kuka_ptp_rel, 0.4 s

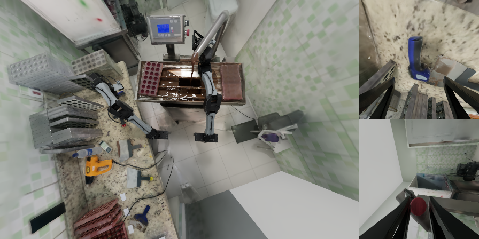R joints 11 140 128 25 -15 94, 684 -52 358, 88 43 22, 20 10 -97, 35. L joints 45 137 132 -72 -9 95, 342 616 112, 4 26 -96, -75 -63 -21, 92. Camera 42 -7 957, 12 4 -99, 6 -100 -3

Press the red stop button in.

R: PTP_REL {A1 1.24, A2 -0.75, A3 -1.54, A4 0.80, A5 1.36, A6 -0.31}
R: GRIP(2.5)
L: PTP_REL {A1 0.27, A2 2.45, A3 -3.56, A4 5.61, A5 -0.33, A6 -2.23}
L: GRIP(91.6)
